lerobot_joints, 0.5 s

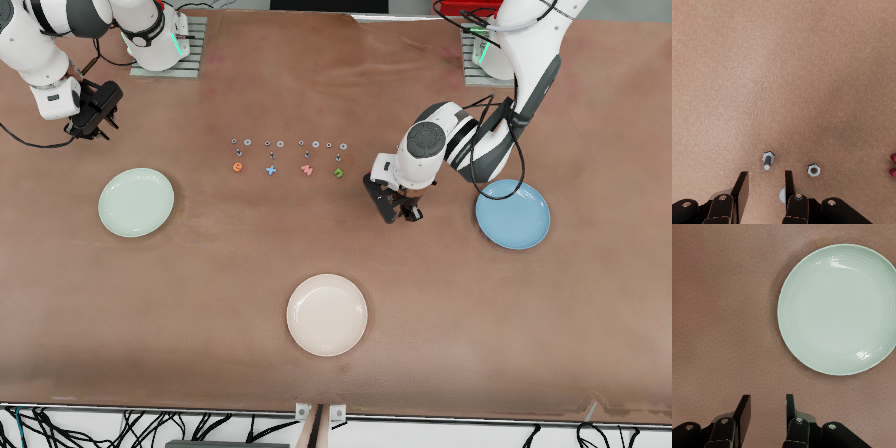R joints 6 -23 -7 -160 -5 139 -59, 361 -530 174, 0 1 -100, 88 -47 0, 32. L joints -17 30 -16 -115 15 142 18, 499 194 51, 0 1 -100, -89 -46 0, 33. Camera 870 25 1033, -31 0 -95, -2 100 1
{"right_j1.pos": 6.1, "right_j2.pos": -23.2, "right_j3.pos": -7.2, "right_j4.pos": -160.5, "right_j5.pos": -4.5, "right_j6.pos": 138.6, "right_j7.pos": -59.4, "right_grip.pos": 36, "left_j1.pos": -17.1, "left_j2.pos": 30.3, "left_j3.pos": -16.2, "left_j4.pos": -115.2, "left_j5.pos": 15.2, "left_j6.pos": 142.2, "left_j7.pos": 17.8, "left_grip.pos": 37}

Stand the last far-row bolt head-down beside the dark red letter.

{"right_j1.pos": 6.1, "right_j2.pos": -23.2, "right_j3.pos": -7.2, "right_j4.pos": -160.5, "right_j5.pos": -4.5, "right_j6.pos": 138.6, "right_j7.pos": -59.4, "right_grip.pos": 36, "left_j1.pos": -16.9, "left_j2.pos": 30.8, "left_j3.pos": -16.3, "left_j4.pos": -114.6, "left_j5.pos": 15.2, "left_j6.pos": 142.1, "left_j7.pos": 17.8, "left_grip.pos": 36}
